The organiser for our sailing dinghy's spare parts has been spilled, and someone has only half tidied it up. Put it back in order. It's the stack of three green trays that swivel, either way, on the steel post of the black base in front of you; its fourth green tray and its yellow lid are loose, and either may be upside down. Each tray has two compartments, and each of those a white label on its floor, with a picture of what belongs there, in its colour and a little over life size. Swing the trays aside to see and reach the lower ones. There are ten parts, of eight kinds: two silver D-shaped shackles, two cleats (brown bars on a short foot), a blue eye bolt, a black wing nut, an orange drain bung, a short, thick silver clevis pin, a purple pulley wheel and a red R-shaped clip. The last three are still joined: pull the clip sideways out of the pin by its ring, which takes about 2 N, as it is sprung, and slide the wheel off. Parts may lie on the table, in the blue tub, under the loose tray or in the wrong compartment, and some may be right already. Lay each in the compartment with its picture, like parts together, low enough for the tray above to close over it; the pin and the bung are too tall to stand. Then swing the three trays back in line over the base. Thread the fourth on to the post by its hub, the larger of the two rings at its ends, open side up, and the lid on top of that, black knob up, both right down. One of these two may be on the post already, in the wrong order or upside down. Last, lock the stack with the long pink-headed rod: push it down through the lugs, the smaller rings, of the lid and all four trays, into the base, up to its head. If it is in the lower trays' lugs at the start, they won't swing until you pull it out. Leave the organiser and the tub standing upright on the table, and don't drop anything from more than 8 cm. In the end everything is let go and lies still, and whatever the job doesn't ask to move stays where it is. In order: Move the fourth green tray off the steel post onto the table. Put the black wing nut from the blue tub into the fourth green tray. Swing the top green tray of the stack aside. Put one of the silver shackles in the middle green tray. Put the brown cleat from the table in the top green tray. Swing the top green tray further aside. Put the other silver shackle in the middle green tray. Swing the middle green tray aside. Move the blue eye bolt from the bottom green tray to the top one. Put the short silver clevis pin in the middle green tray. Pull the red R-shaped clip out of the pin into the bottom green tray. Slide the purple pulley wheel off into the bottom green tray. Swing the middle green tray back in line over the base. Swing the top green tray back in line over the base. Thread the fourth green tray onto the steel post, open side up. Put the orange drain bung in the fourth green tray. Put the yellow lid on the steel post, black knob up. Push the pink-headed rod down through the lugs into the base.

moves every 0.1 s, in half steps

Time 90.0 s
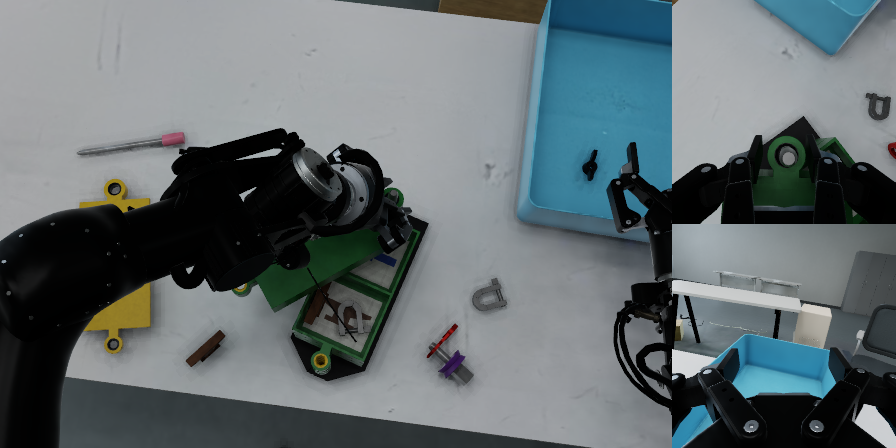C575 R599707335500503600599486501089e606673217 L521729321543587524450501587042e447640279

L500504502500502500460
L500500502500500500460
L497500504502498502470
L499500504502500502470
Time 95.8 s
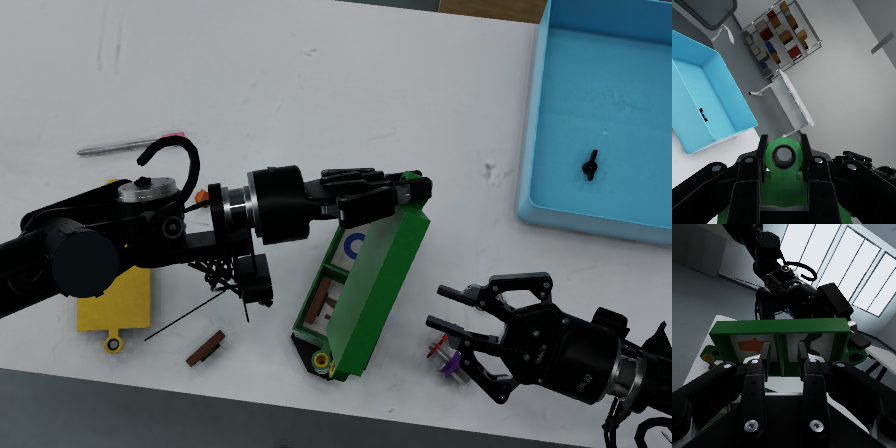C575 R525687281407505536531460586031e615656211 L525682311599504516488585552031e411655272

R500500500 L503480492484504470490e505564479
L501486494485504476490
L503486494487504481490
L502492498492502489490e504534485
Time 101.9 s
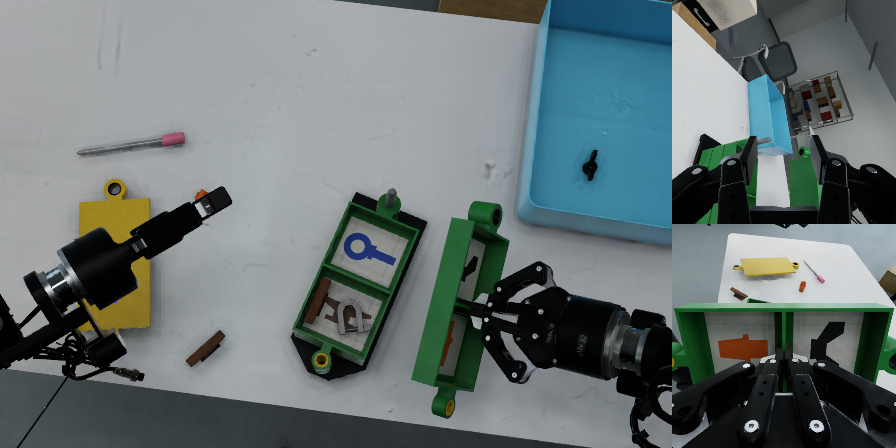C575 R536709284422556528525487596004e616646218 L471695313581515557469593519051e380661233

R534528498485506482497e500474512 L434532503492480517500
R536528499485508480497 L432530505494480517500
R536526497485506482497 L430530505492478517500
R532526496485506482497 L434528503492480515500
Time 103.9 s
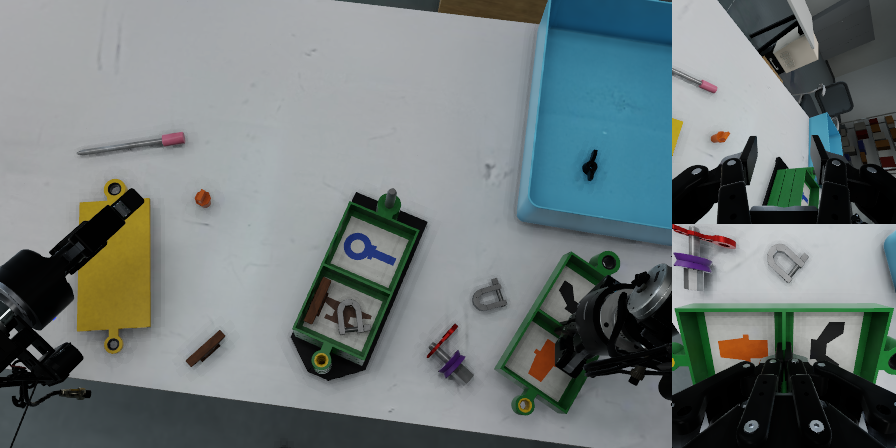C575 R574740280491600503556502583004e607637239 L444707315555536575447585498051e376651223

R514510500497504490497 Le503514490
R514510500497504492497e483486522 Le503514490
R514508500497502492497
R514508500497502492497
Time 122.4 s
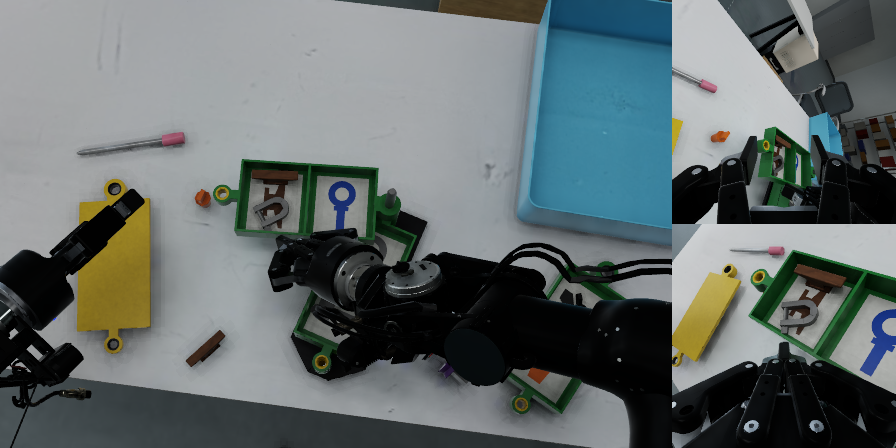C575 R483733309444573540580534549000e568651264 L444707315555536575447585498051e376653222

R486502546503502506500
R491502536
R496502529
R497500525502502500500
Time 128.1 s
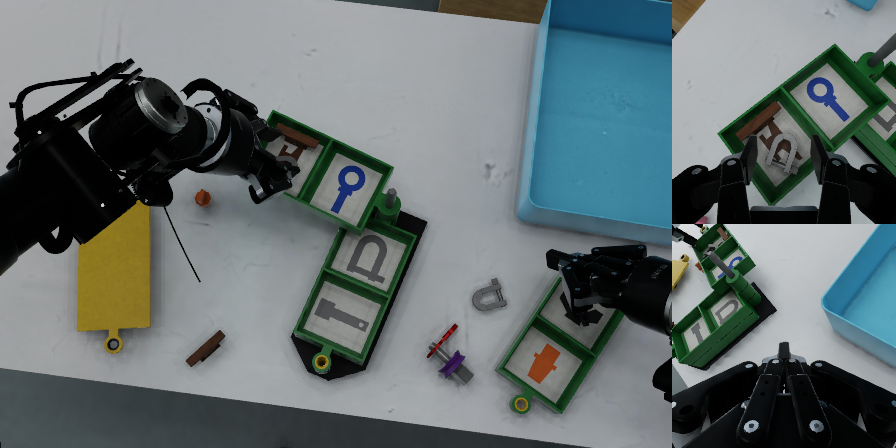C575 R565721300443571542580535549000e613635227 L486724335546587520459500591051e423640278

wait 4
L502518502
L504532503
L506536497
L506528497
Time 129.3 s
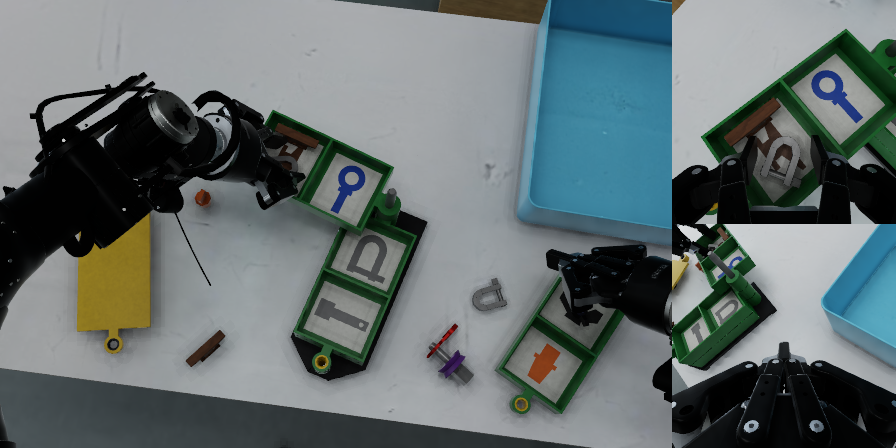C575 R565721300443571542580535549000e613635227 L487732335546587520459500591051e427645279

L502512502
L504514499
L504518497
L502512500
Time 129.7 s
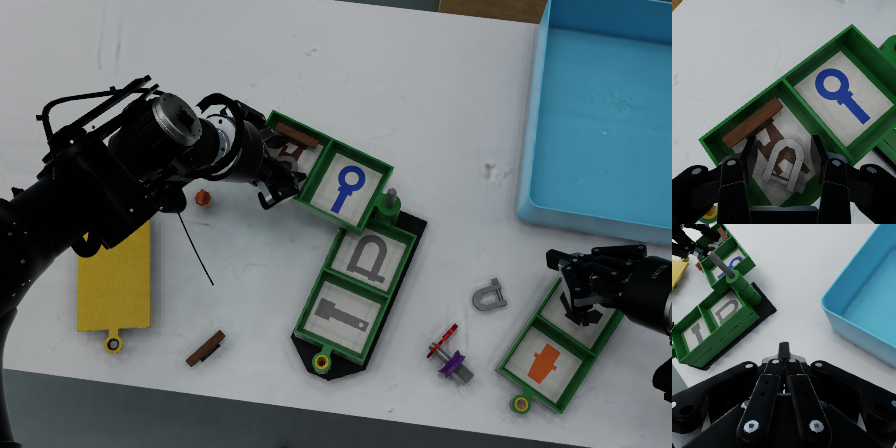C575 R565721300443571542580535549000e613635227 L488734336545587521459500591051e429645279

L502506498498500500460
L502502498498500500460
L500502498498500500461
L500502498500500500469
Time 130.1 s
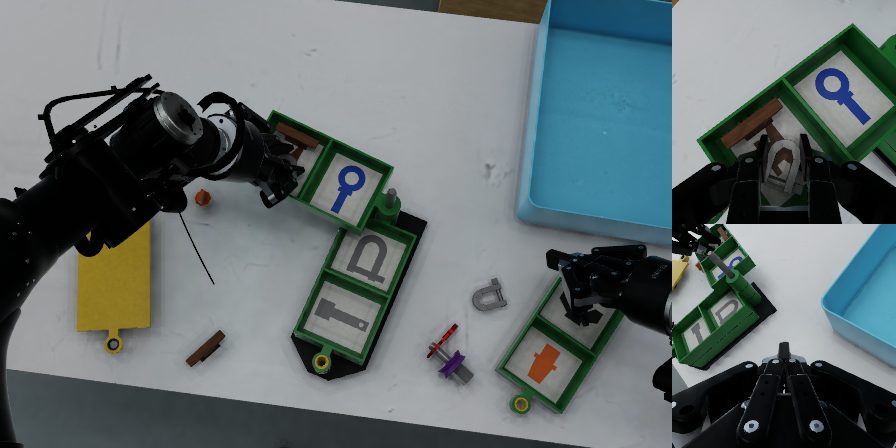C575 R565721300443571542580535549000e613635227 L488735336545587520459500591031e429646279

L500502498500500500469
L501502496500502500469
hold
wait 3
L493464493498498500490
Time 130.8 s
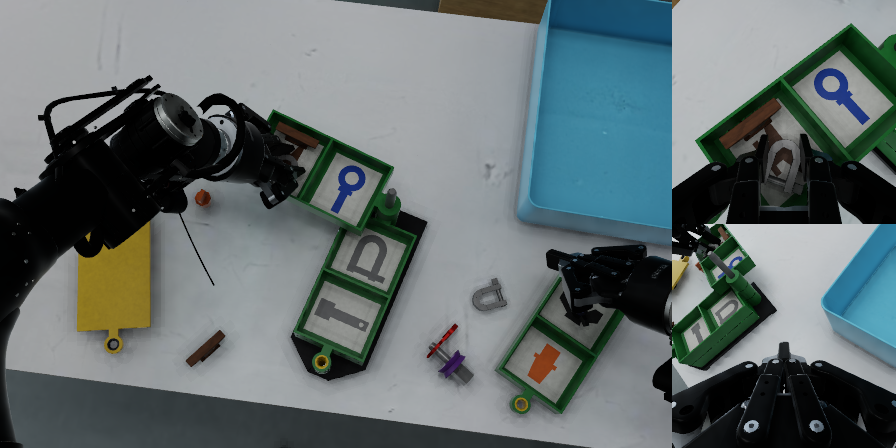C575 R565721300443571542580535549000e613635227 L488734335545587520459501591031e428645279

L488424485
L496424472499490496490
L506450453497484496490
L508468438494486497490
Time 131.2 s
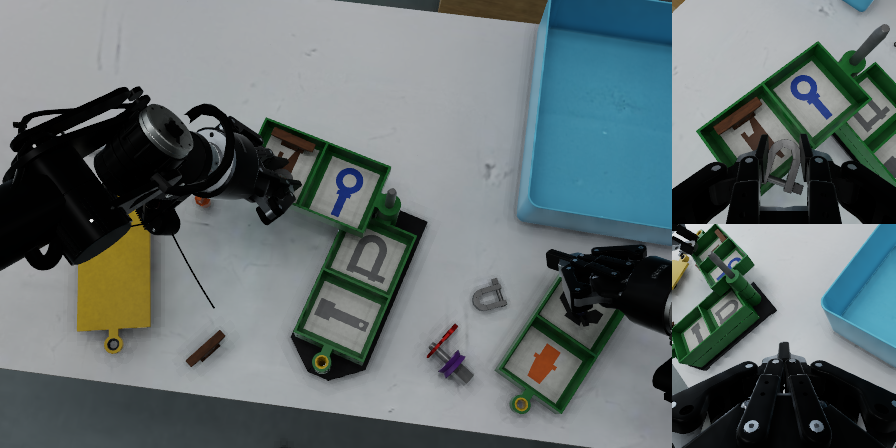C575 R565721300443571542580535549000e613635227 L488724326545587520452504588031e419637277

L516474441493482495490e477468491
L524484440493480495490e491472495
L529488442494482497490
L542498452494480497490
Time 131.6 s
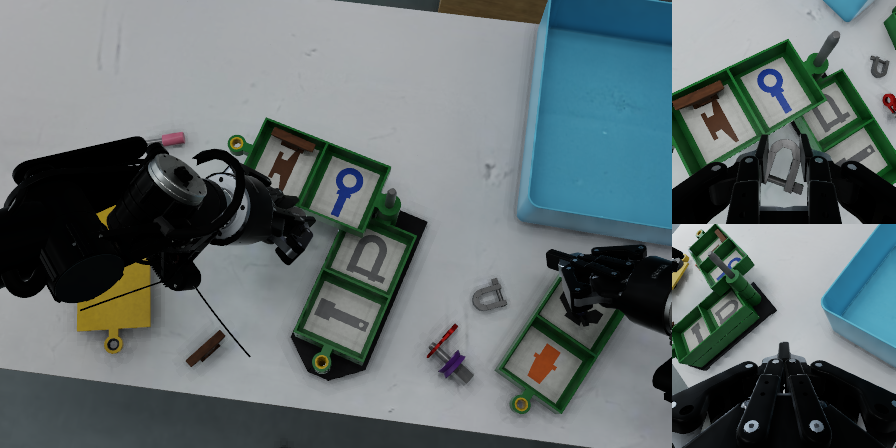C575 R565721300443571542580535549000e613635227 L492722314544587522439511579031e417634276

L556508462493480495490
L561516460493482495490
L563522470493484495490e550518514
L566526479493484495490e558524512
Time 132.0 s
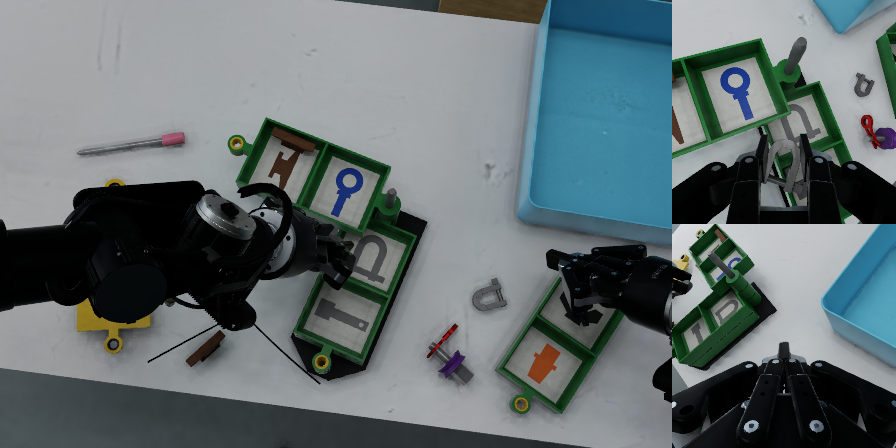C575 R565721300443571542580535549000e613635227 L504726307544587523429517568031e424637278

L565528487496484499490
L543516490496492499490
L530522496498496498490
L525530505500494498490
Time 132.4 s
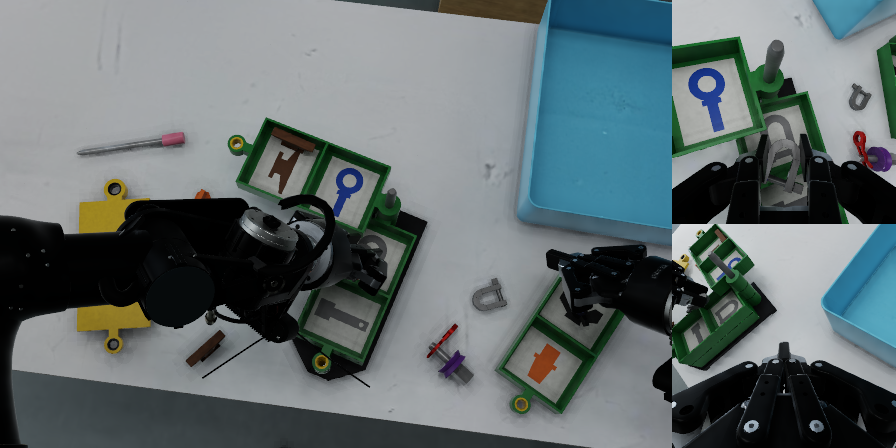C575 R565721300443571542580535549000e613635227 L512731305543587524425520563031e432642280

L526534499498494498490
L518526500
L512522502
L506518503e503526496
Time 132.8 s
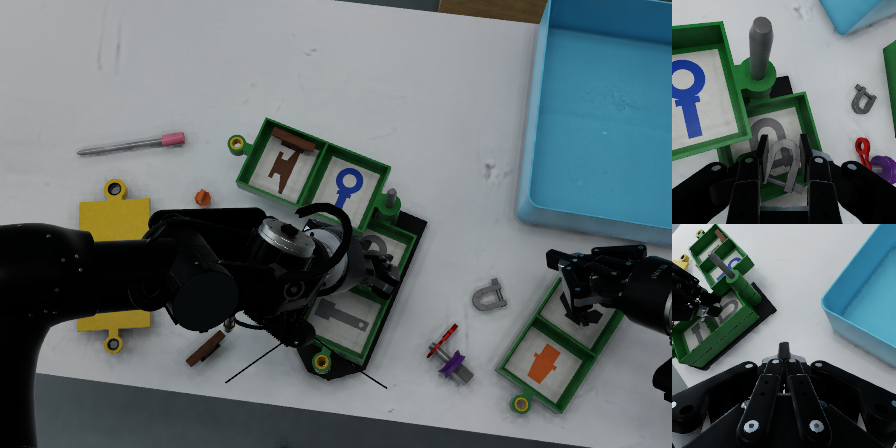C575 R565721300443571542580535549000e613635227 L515737305543587524424520562031e436647279

L504514503e499524496
L504514503
L503514504
L500516502
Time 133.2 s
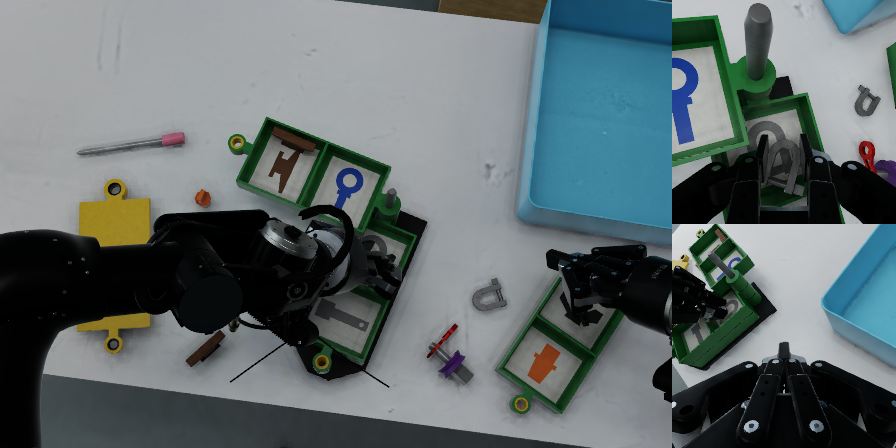C575 R565721300443571542580535549000e613635227 L516739306543587524424521561031e437651279

L500516502
L500510502
L502502500500500500514
L500500500500500500510
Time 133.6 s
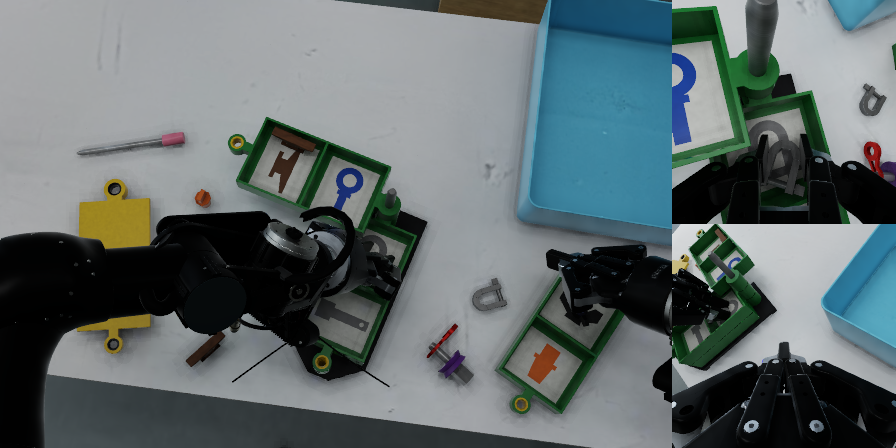C575 R565721300443571542580535549000e613635227 L516741306543587524424521561035e437652279

L500500502500500500508
hold
hold
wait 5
L489460493
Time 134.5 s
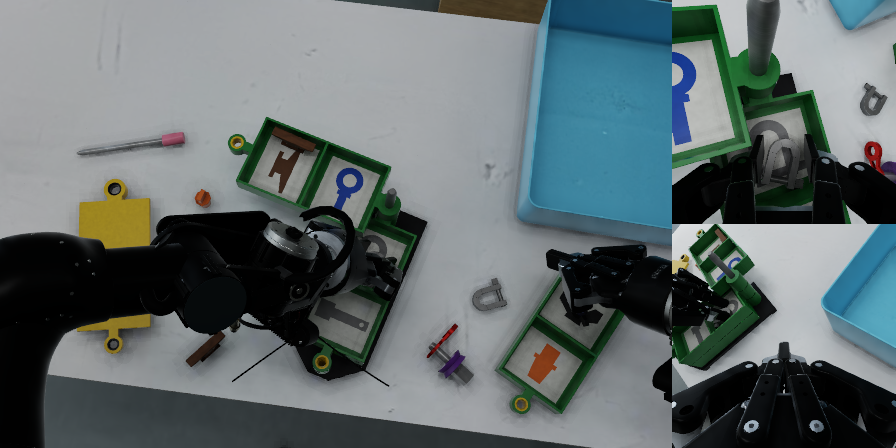C575 R565721300443571542580535549000e613635227 L516740305543587524424521561039e436651279

L478420487
L457434483506502501500
L441466478508504503500
L436486470504504503500
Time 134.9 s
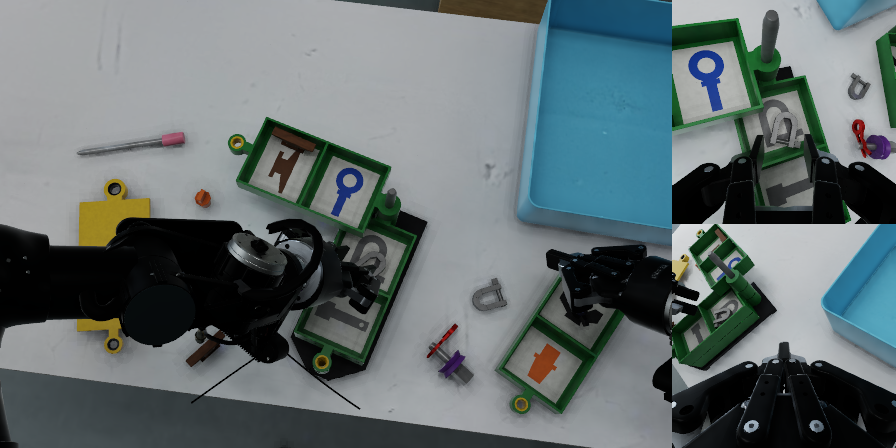C575 R565721300443571542580535549000e613635227 L507729300542587525425518564039e427643279

L436492472504502503500
L434498470504502503500
L436500470504504503500e458468487
L433506468504504503500e464466487
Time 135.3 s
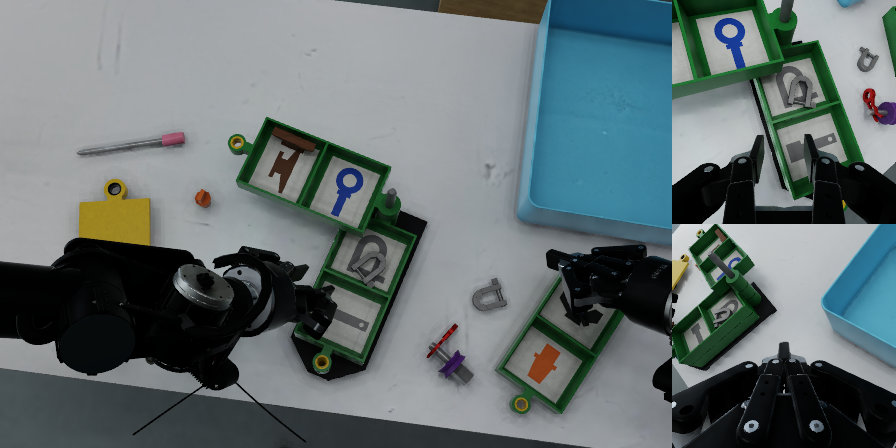C575 R565721300443571542580535549000e613635227 L495729294541587528427514567039e417639276

L434506470507504505500
L436508470505502505500
L437514468503502504500
L435522466503504504500
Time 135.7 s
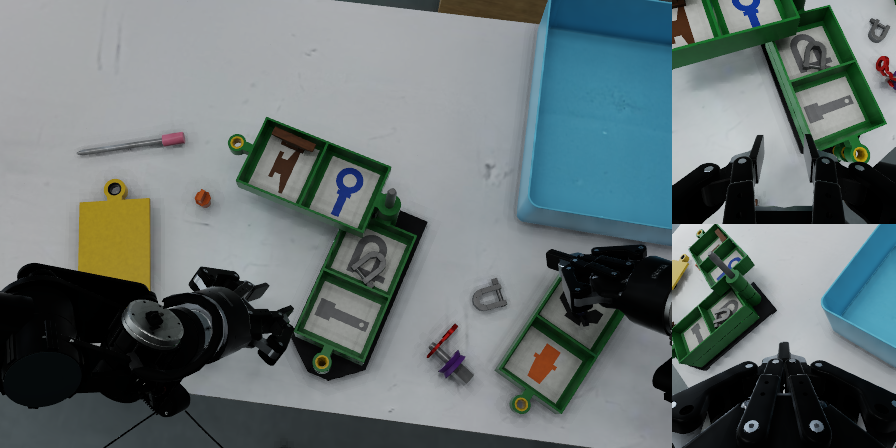C575 R565721300443571542580535549000e613635227 L482731288540587530429508570039e409636273

L437522466503502504500e472488486
L439526468503502504500e478488487
L441526469504504503500
L444526471503502504500
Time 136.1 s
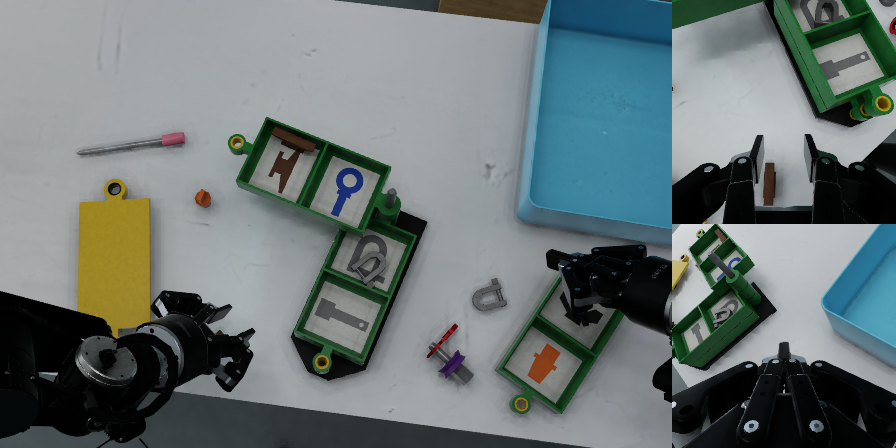C575 R565721300443571542580535549000e613635227 L470736282539587532431504572039e404635270

L463518479
L470516484500500502500
L472516484
L469516482500500502500
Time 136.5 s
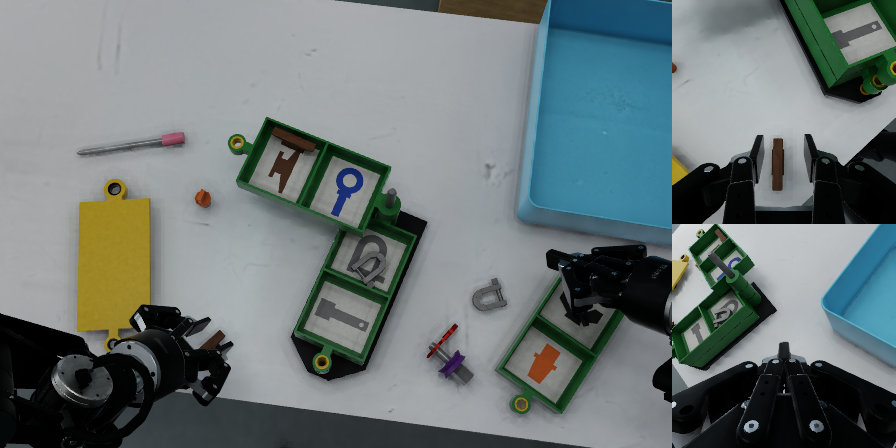C575 R565721300443571542580535549000e613635227 L464739279538587533432502573039e400636268

L478512487e498500498
L480512488e502498502
L487508492
L487506494500500502500
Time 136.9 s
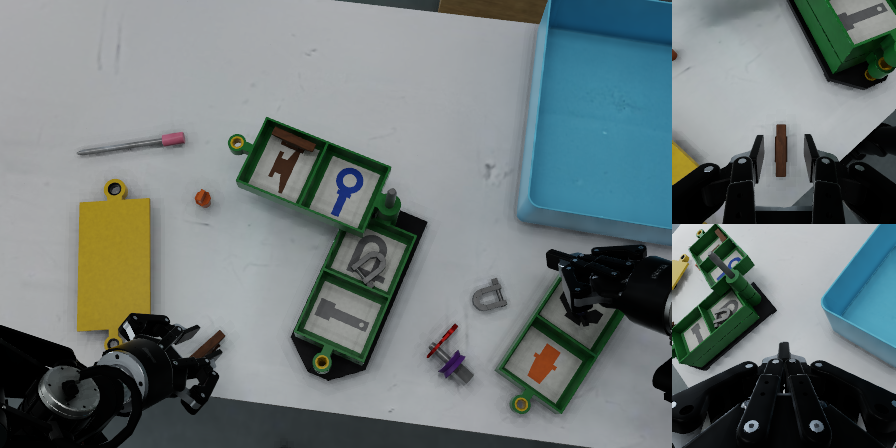C575 R565721300443571542580535549000e613635227 L461741277537587533432501573039e400636267

L487506494
L487508492502500502500
L487508492
L493506493
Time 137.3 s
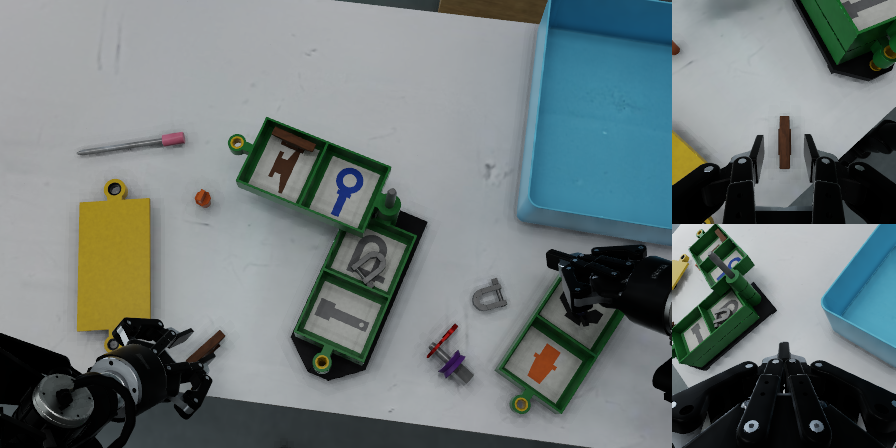C575 R565721300443571542580535549000e613635227 L459742276537587534433500574039e399637267

L497502496
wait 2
L500518500
L502532502
L504532501
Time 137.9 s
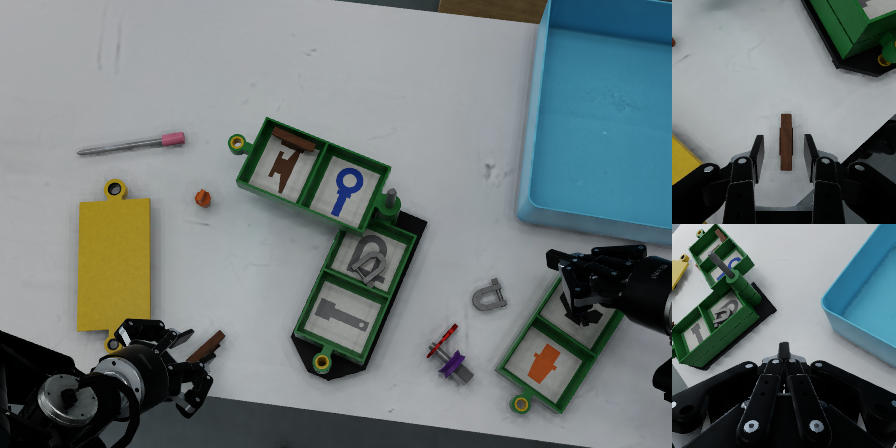C575 R565721300443571542580535549000e613635227 L458746277536587534432500573039e400640268

L506526499
L506522499
L504518499
L502514500
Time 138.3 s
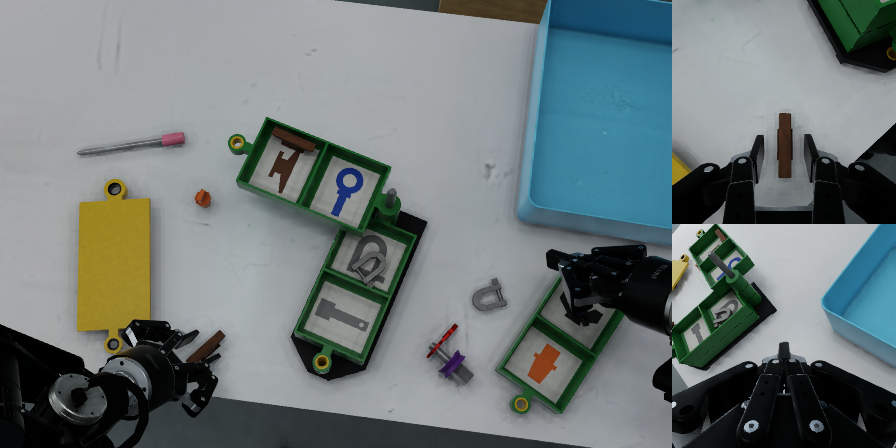C575 R565721300443571542580535549000e613635227 L459750277536587534432500573039e402644269

L502514500
L504514499
L504514499
L502510500
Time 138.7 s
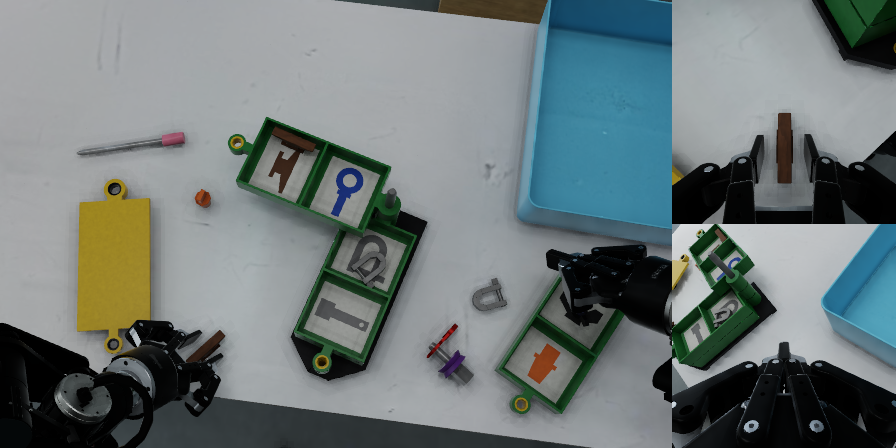C575 R565721300443571542580535549000e613635227 L459753277536587534432500573039e403646269

L502506500498500498460
L502502500500500498460
L500500500500500500474
L498500500500500500486
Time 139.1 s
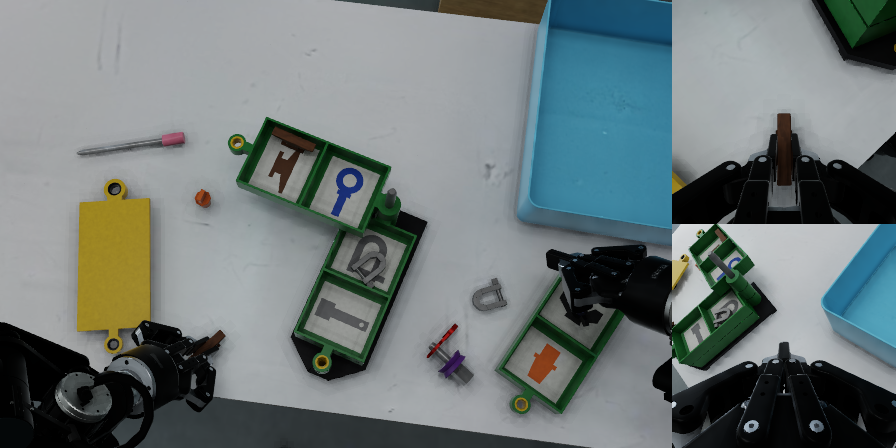C575 R565721300443571542580535549000e613635227 L460753277537587534432500574014e403645269

L500500500500500500486
L500500500500500500486
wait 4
L496458501
L494418499
L509410539
L526422573502502500490
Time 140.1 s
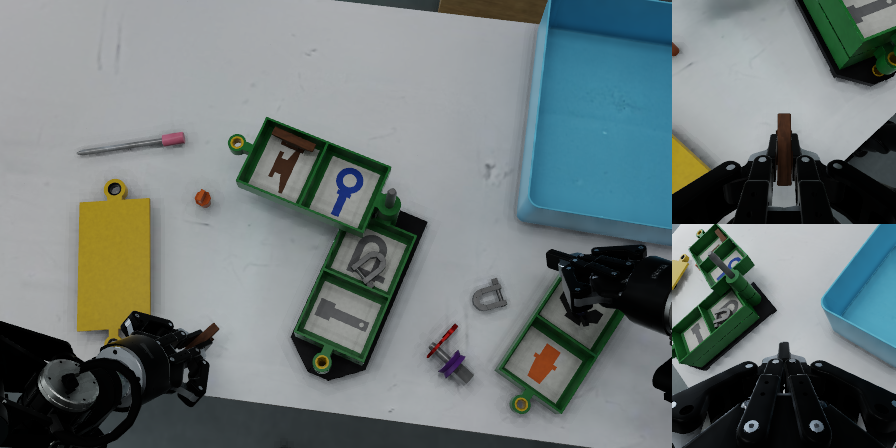C575 R565721300443571542580535549000e613635227 L461740280537588532432502574014e400635267

L535438582504506499490
L530454573504504499490
L529462565502504500490
L518476542
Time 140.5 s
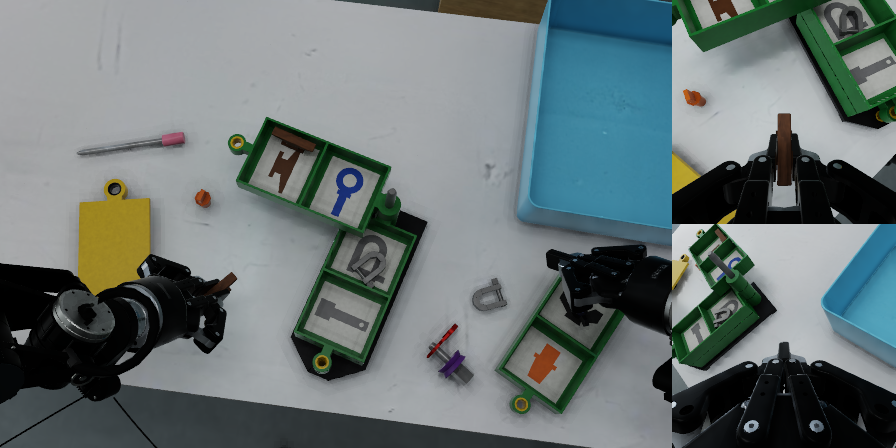C575 R565721300443571542580535549000e613635227 L466731294538587532434501576014e403627268

L518478544
L523478551500504500490
L531470567504506499490
L520480544
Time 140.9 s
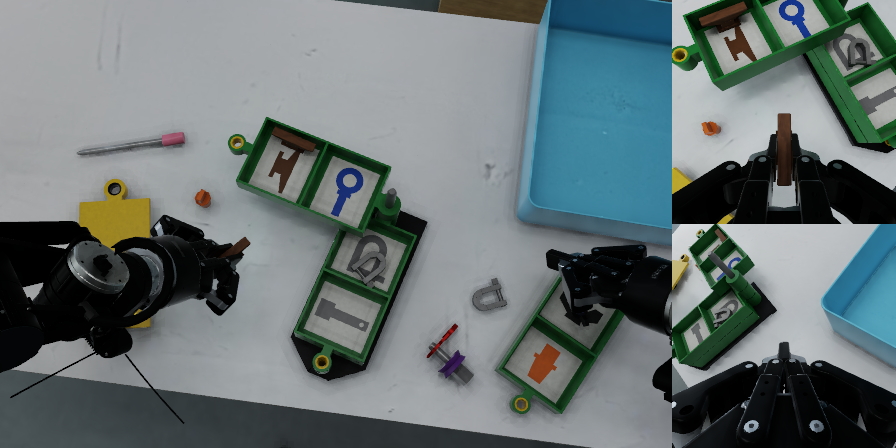C575 R565721300443571542580535549000e613635227 L471727304538587531436500577014e407624270

L520486544
L525488553500504500490
L531482568
L520488544e515508510
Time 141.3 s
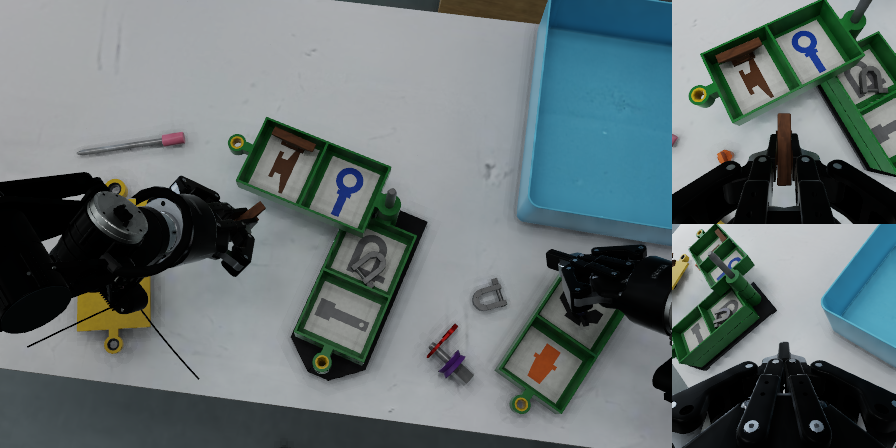C575 R565721300443571542580535549000e613635227 L475724315539587531438500578014e412624273

L522494544500502500490e518514512
L525500553498504500490
L531496567
L520498542
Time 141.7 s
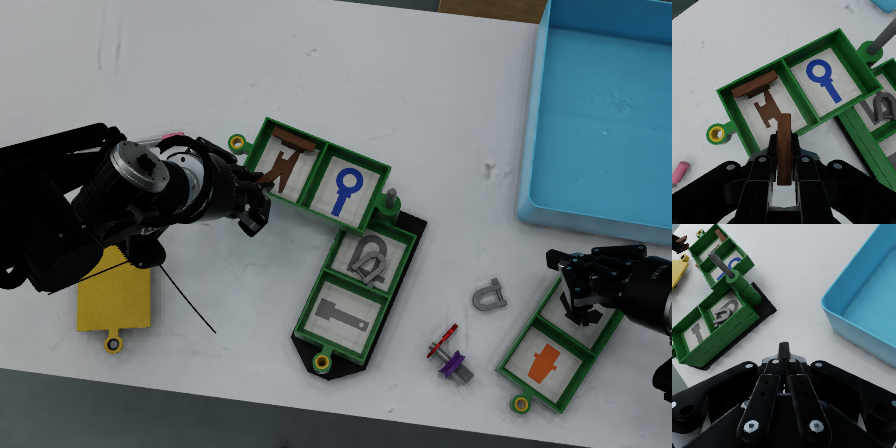C575 R565721300443571542580535549000e613635227 L480723325540587530439500579014e418627275

L518514532500502500490
L518526532
L518528530500502500490
L513522522
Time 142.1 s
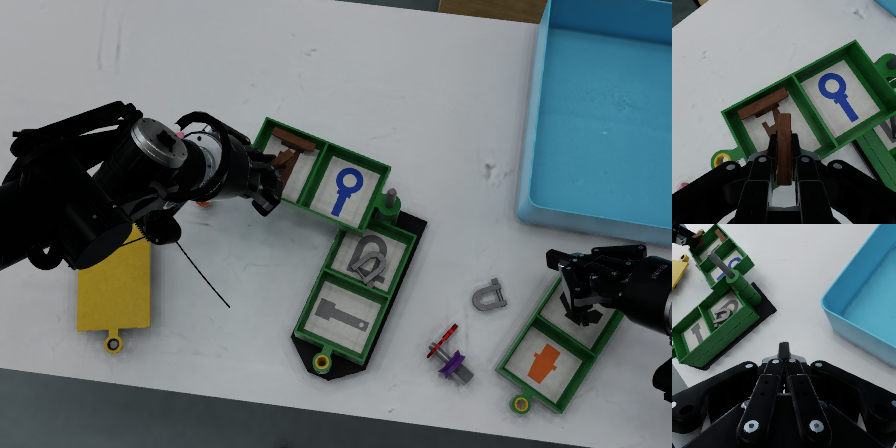C575 R565721300443571542580535549000e613635227 L483727332540587530440500580014e423632278

L508522511
L504522503
L504522499
L504520499
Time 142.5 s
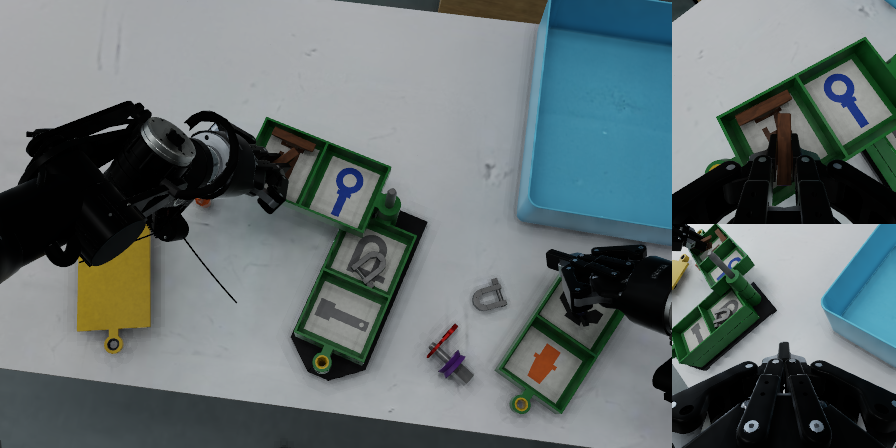C575 R565721300443571542580535549000e613635227 L484731333540587530440500580014e425635279

L502514498
L502512498
L502514502
L502516500
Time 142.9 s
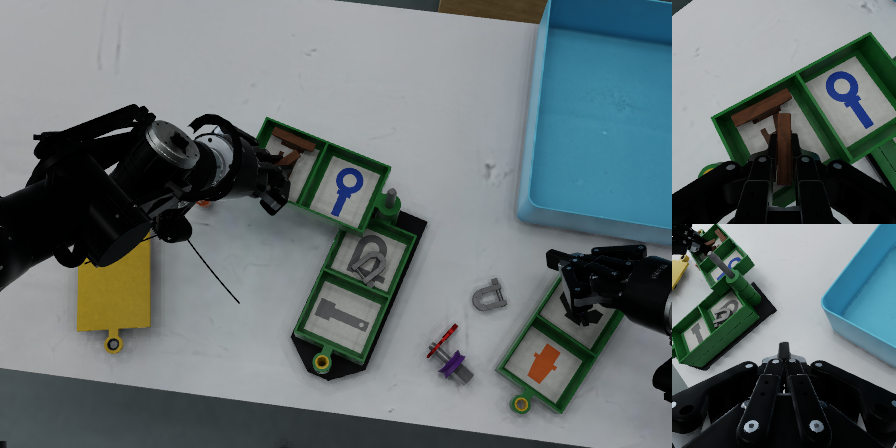C575 R565721300443571542580535549000e613635227 L485733333540587530440500580014e426637279

L502512498
L500506498500502500514
L500502500500502500509
L500502500500500500506
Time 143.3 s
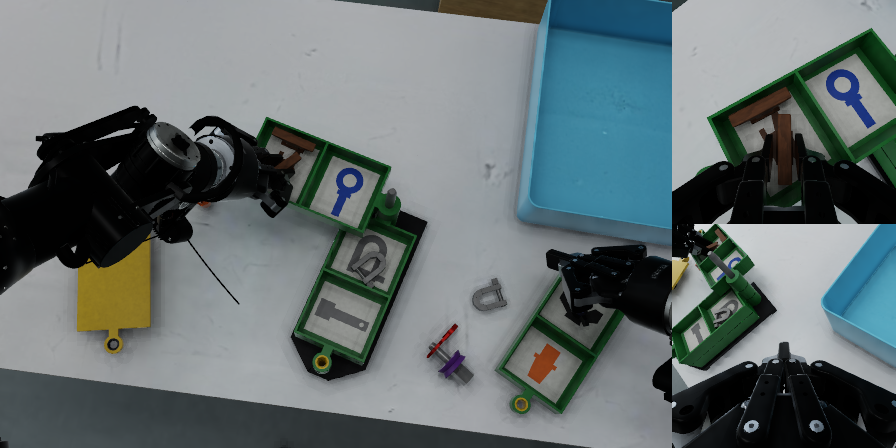C575 R565721300443571542580535549000e613635227 L485734333541586530441500580023e427637279

hold
hold
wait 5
L491464493500502500500
L482428484500504500500
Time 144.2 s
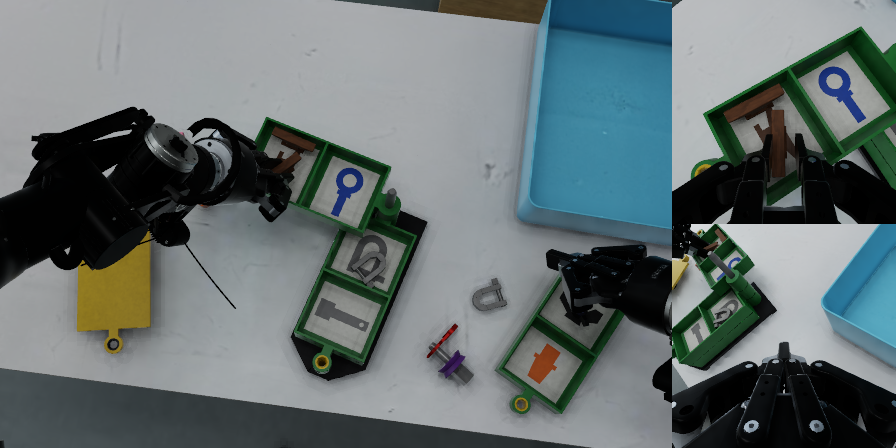C575 R565721300443571542580535549000e613635227 L484730331541587528442501581023e425635278

L465438476502514500484
L454470460500524500484
L462492469498516502491
L471508478502514500493
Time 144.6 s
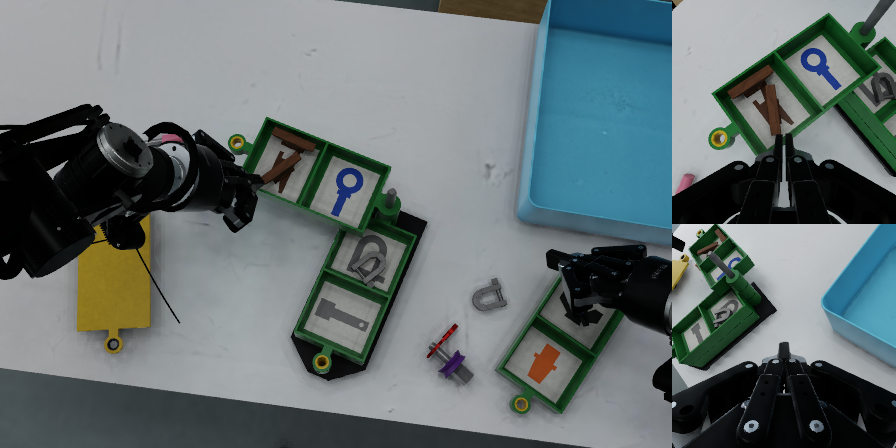C575 R565721300443571542580535549000e613635227 L477725325544587523453500588002e417628275

L469524468502520498495
L473544475498512500500
L487548494
L502532518503498504500
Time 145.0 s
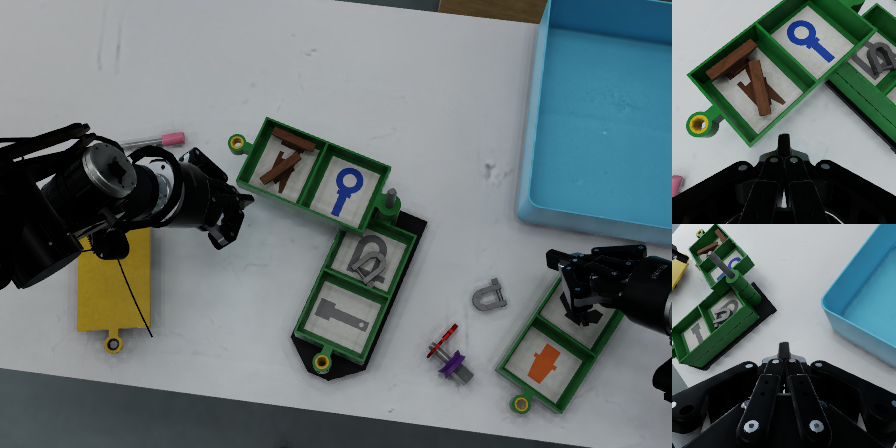C575 R565721300443571542580535549000e613635227 L474732322546587520460500592000e416631276

L505516536507496507500
L511502553516496512500
L509500553518496514500
L512496547516496512500
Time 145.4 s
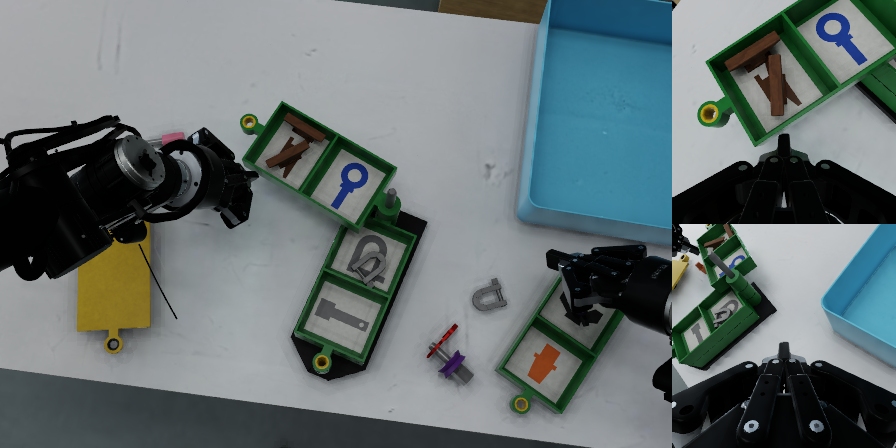C575 R565721300443571542580535549000e613635227 L475734331537588530457487590000e421634278

L508496529509496507500
L509496523509498505500e510510503
L508496527509498507500
L507498523507498505500
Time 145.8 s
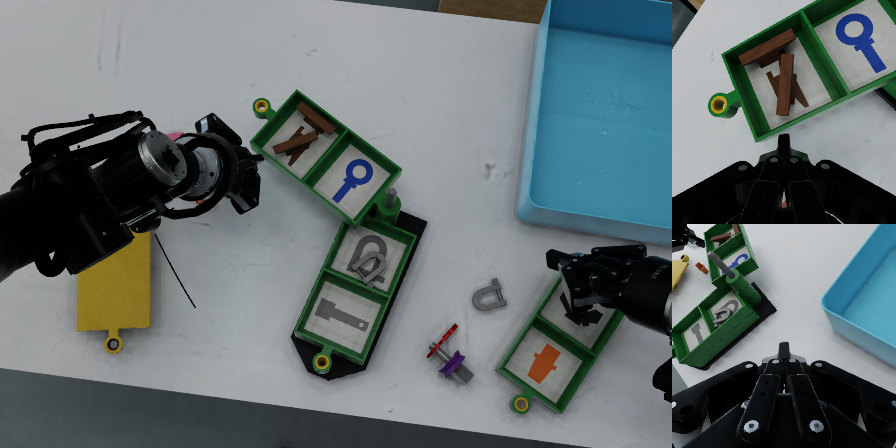C575 R565721300443571542580535549000e613635227 L476734337533587536456480588000e425635278

L507498519507498505500
L504500514504498503500
L506500511
L504500514502498502500
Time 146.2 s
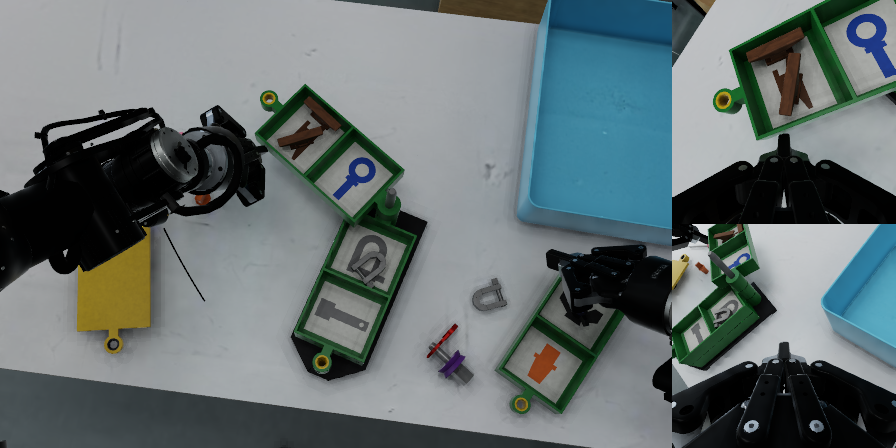C575 R565721300443571542580535549000e613635227 L477734339531587539456477587000e427636279

L506498515
L506498513
L503498508
hold
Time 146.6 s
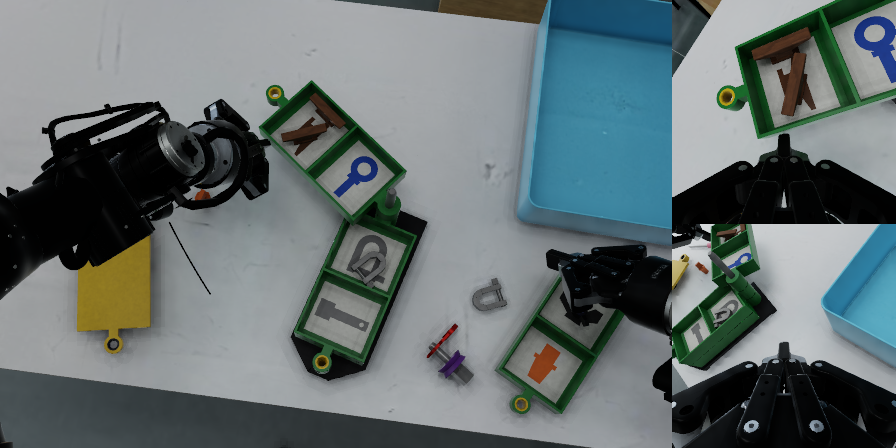C575 R565721300443571542580535549000e613635227 L478733341530587540456476586000e429636279

hold
hold
R489522493505508491526 L496498497
R476546487508516483526 L491494493
R464554474506516481540 L491480495
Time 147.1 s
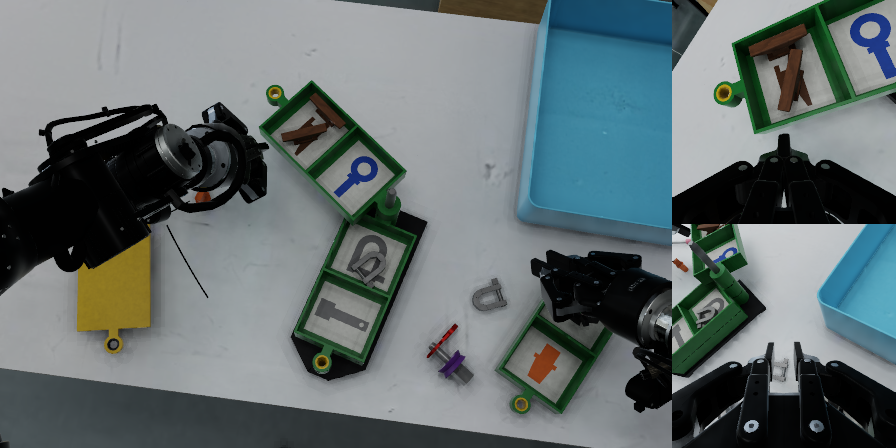C575 R563726299454574549587525543028e613636227 L477733340530587539456477587000e427635279

R464554474507516479530 L494468499
R465550476506514481536 L494456501
R467544478504510485523 L494452503
R472534484504508487512 L496454503
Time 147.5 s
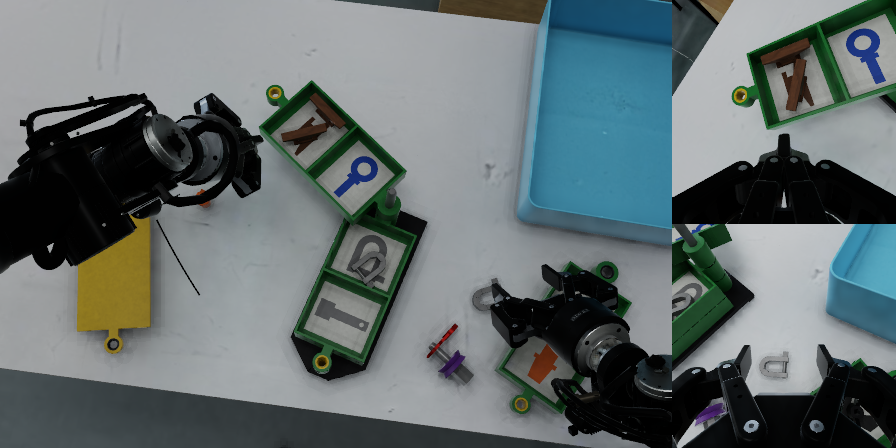C575 R558736296470576557593510534069e611642231 L476725340530587539456476586000e425630278

R482520488501504494500 L498474500
R485516490501504496500 L500490500
R491518493503506494500
R483518490501504496500
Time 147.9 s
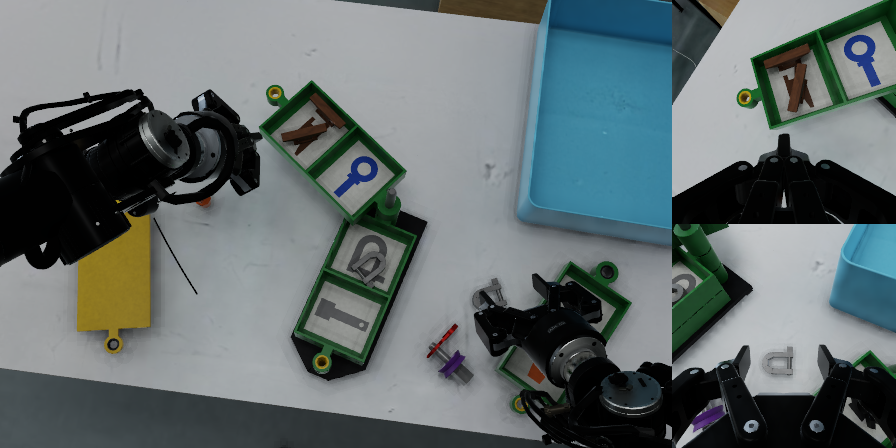C575 R555740295476576560595505530070e609646234 L476723339530587539456476586000e424628278

R487514494501504496500
R489514493501504496500
R491514493501504496500
R489514493501502496500
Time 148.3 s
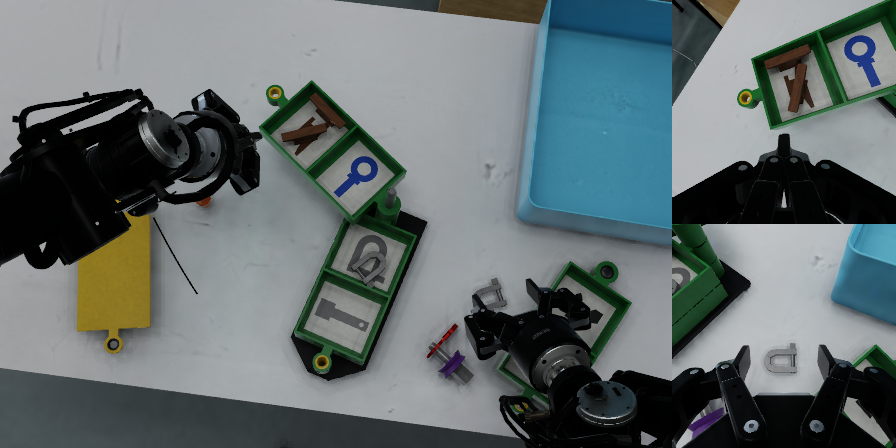C575 R554742294481576562596502527070e607650236 L476723340530587539456476586000e424628278

R491510495501502496500
R496506497
R496502499
hold
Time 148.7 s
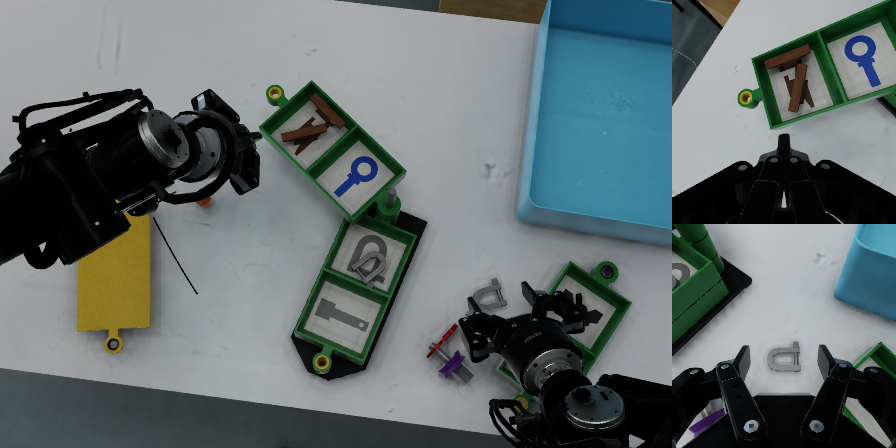C575 R553743293483576562596500527070e606652238 L476723340530587539456476586000e424628278

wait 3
R498518502
R497532504500502500500
R497532504
R497526504
